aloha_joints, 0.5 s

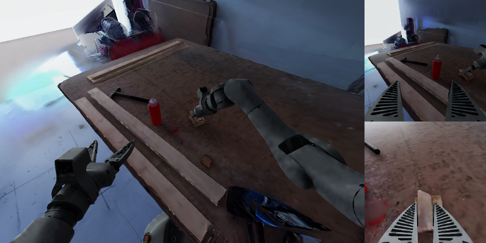R joints -17 -16 -31 -85 51 -70 -25, 676 -57 55, 54 20 -82, 34 -94 0, 38. L joints 127 -4 -7 -163 -5 17 -6, 353 258 238, 93 0 -36, 1 -100 1, 119. Base. Camera 67 24 660, 68 0 -74, 0 -100 0
[2.222, -0.067, -0.129, -2.846, -0.084, 0.297, -0.099, 0.99, -0.296, -0.271, -0.538, -1.477, 0.883, -1.213, -0.438, 0.31, 0.000, 0.000, 0.000]

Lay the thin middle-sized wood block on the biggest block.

[2.222, -0.067, -0.129, -2.846, -0.084, 0.297, -0.099, 0.99, -0.283, -0.299, -0.567, -1.466, 0.926, -1.181, -0.458, 0.29, 0.000, 0.000, 0.000]
